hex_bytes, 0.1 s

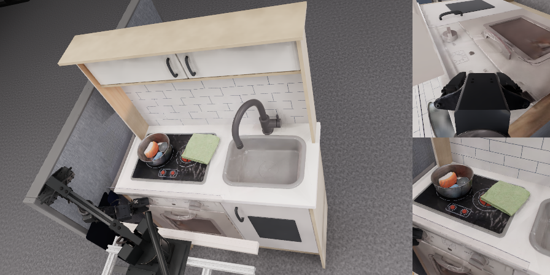R -545 957 516, 86 43 28, -48 87 10, 50. Camera 896, -26 76 60, 95 32 0

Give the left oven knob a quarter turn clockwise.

7ED7EF7F281A7FA7F204B
